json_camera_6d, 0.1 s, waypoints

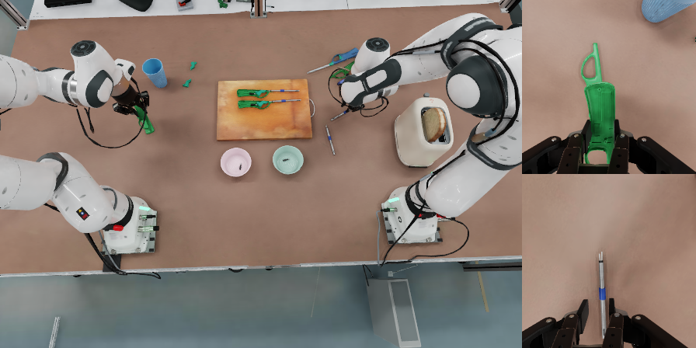R 357 -280 1208, 2 33 94, 50 81 -30, 30. L -470 -242 1132, 6 30 95, 91 -40 7, 31. Camera 1098, -1 -33 -94
{"right": {"position": [0.357, -0.280, 1.208], "rotation": [0.865, -0.478, 0.154, 0.502, 0.813, -0.296], "gripper": 0.030}, "left": {"position": [-0.470, -0.242, 1.132], "rotation": [-0.406, -0.865, 0.294, 0.912, -0.405, 0.068], "gripper": 0.031}}

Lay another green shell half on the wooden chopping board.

{"right": {"position": [0.357, -0.280, 1.208], "rotation": [0.866, -0.475, 0.156, 0.500, 0.813, -0.297], "gripper": 0.030}, "left": {"position": [-0.290, -0.252, 1.138], "rotation": [-0.810, -0.549, 0.205, 0.586, -0.768, 0.259], "gripper": 0.000}}
